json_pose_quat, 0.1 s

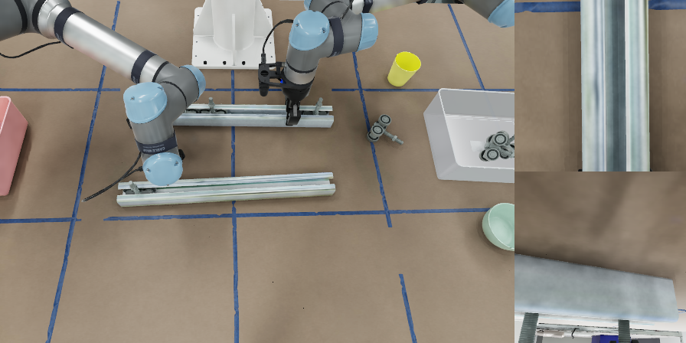R 300 -223 68, -86 -25 -45, 30 -95 -2, 17. L 310 156 25, 0 0 -100, -100 3 0, 54. Camera 853 -6 814, -42 7 -91, 5 100 5
{"right": {"position": [0.300, -0.223, 0.068], "rotation": [0.069, 0.841, 0.133, -0.520], "gripper": 0.017}, "left": {"position": [0.310, 0.156, 0.025], "rotation": [0.001, 0.695, -0.719, -0.002], "gripper": 0.054}}

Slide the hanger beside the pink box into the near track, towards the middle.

{"right": {"position": [0.300, -0.224, 0.068], "rotation": [0.068, 0.847, 0.134, -0.510], "gripper": 0.027}, "left": {"gripper": 0.014}}
